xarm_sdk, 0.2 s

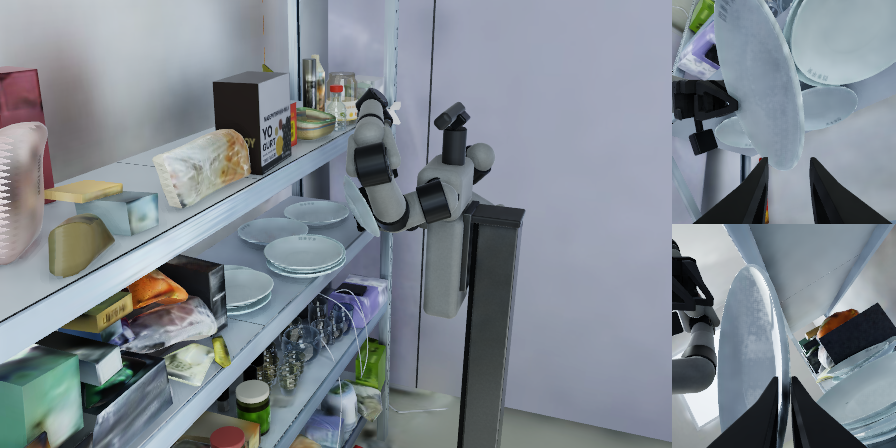R 293 -122 127, 22 83 51, 85 9 -52, 8. L 232 10 282, 45 -22 -86, 62 78 12, 26. Camera -362 1679 779, 35 -87 -34, -93 -37 0
right.set_servo_cartesian([293.2, -121.9, 127.4, -45.2, -43.4, -49.1])
right.set_gripper_position(72)
left.set_servo_cartesian([232.1, 9.9, 282.1, 172.1, 29.3, 137.6])
left.set_gripper_position(242)

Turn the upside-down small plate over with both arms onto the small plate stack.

right.set_servo_cartesian([293.4, -122.1, 127.2, -45.1, -43.3, -49.3])
right.set_gripper_position(0)
left.set_servo_cartesian([235.7, 20.2, 264.5, 178.8, 28.4, 142.9])
